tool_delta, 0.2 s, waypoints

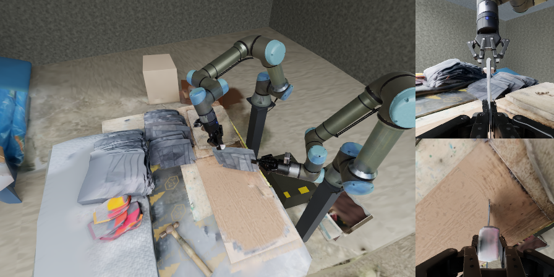R 62 878 854, 35 93 -14, 40 -1 91, 31. L 234 918 783, -94 5 33, 33 4 94, 5. Camera 1057, 0 70 72, 100 0 0

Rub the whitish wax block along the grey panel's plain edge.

R511501502500499500469 L500500500500500500496
